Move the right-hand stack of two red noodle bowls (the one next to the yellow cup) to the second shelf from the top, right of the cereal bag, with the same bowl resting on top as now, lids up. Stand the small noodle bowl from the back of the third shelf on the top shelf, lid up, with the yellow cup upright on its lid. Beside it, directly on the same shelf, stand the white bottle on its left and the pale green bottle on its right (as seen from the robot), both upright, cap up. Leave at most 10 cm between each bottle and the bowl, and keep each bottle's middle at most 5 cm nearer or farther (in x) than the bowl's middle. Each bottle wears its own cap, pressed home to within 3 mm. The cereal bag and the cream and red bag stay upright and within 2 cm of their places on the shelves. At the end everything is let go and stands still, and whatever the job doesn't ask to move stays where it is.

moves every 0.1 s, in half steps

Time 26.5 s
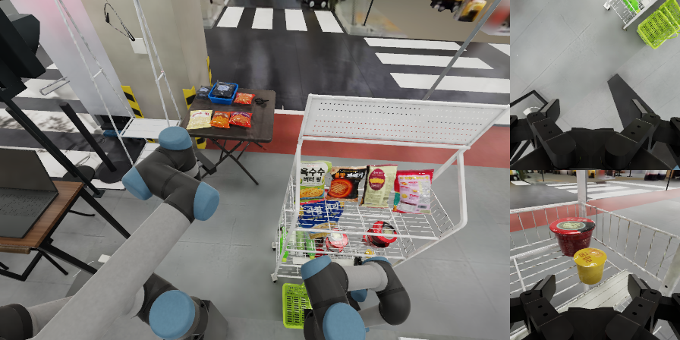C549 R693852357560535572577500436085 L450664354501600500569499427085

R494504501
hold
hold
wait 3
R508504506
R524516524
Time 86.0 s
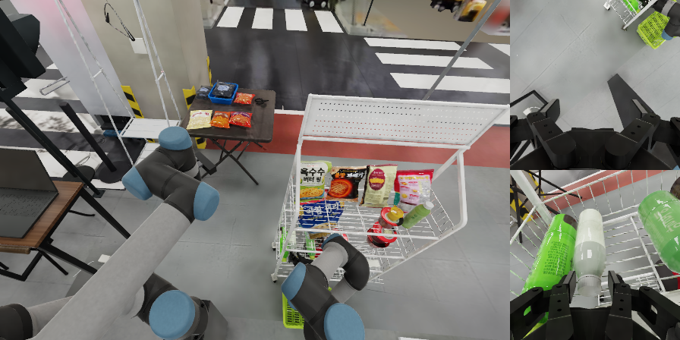C549 R574854371490551586594534491039 L450664354501600500569499427085

R506506499
R507504497
R507502497
R507502497
R510502497
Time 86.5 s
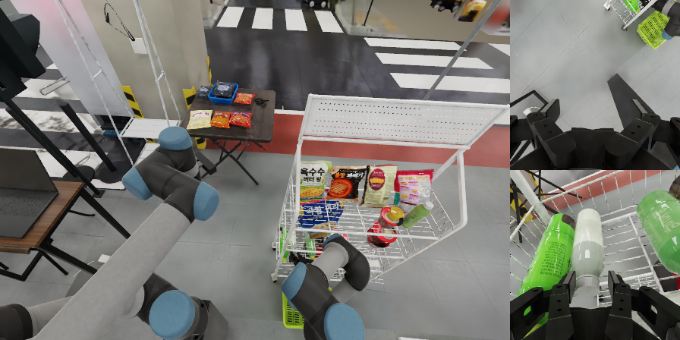C549 R575854371490551586594534491039 L450664354501600500569499427085

R510502497
R510502497
R510502497
R510500497
R510500497
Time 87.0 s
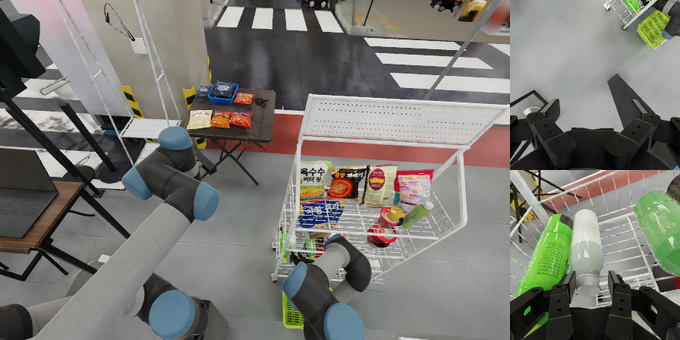C549 R576854371490551586594534491039 L450664354501600500569499427085

R511500498
R510500497
R508500499
R506500499
R506500499
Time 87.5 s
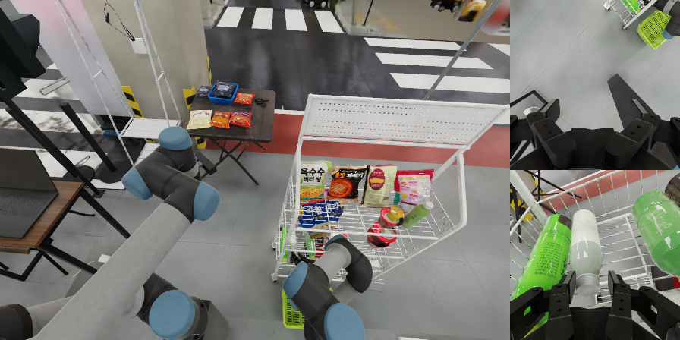C549 R577854371490551585594534491039 L450664354501600500569499427085

R506500499
R504500501
hold
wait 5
R497502498498494499500
R494502498500492497500
